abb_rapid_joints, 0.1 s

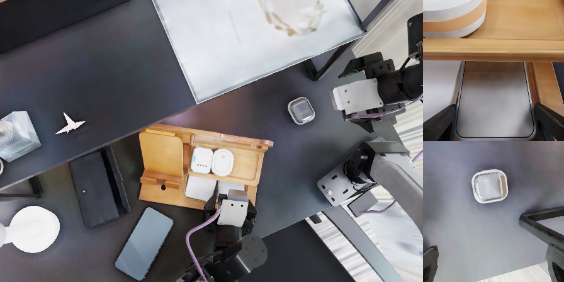R joints -35 53 47 -76 -19 -107, 148 -347 152, 29 20 -94, 93 -31 22, 90. L joints -85 106 26 39 -35 -26, 130 -33 25, 63 -56 -54, -67 -74 -1, 63. Camera 151 5 787, 14 -10 -99, -58 -81 0
T_ROB_R: MoveAbsJ [-34.9,53.1,46.6,-75.9,-18.9,-107.3], vmax, fine, tool0;
T_ROB_R: g_MoveTo 89.6;
T_ROB_L: MoveAbsJ [-84.7,105.6,25.9,38.7,-35.0,-25.8], vmax, fine, tool0;
T_ROB_L: g_MoveTo 62.7;

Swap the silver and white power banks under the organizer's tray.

T_ROB_R: MoveAbsJ [-49.1,62.9,31.3,-57.0,-36.8,-106.9], vmax, fine, tool0;
T_ROB_L: MoveAbsJ [-84.6,105.6,25.9,38.7,-35.0,-25.8], vmax, fine, tool0;
T_ROB_L: g_MoveTo 51.6;
